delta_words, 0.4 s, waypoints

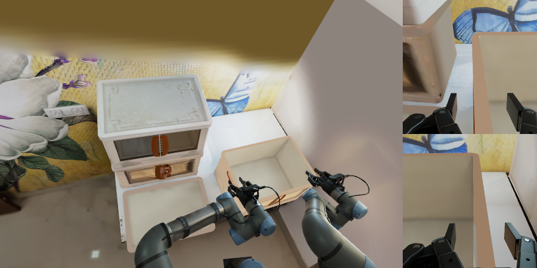R 793 1072 551, -29 42 86, 95 0 32, 58. L 326 1071 466, -28 42 86, 95 0 32, 58. Camera 1342, 11 81 57, 99 -13 0

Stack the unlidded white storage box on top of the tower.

R down 3 tipleft 1 close 55 L down 1 tipaway 0 close 55
